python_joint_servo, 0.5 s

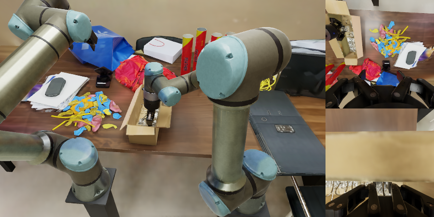R joints 125 -79 121 -136 -86 -52, 313 98 63, 0 9 -100, -100 4 1, 31. L joints 73 -127 112 -103 -82 -16, 370 369 423, 48 1 -88, -2 100 1, 87. Camera -429 -25 822, 75 6 -66, 8 -100 0
right.servo_j([2.178, -1.380, 2.109, -2.366, -1.504, -0.910])
right.gripper.move(0.031)
left.servo_j([1.272, -2.219, 1.954, -1.795, -1.423, -0.273])
left.gripper.move(0.087)

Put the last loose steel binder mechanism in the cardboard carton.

right.servo_j([2.178, -1.316, 2.141, -2.459, -1.504, -0.911])
right.gripper.move(0.000)
left.gripper.move(0.088)
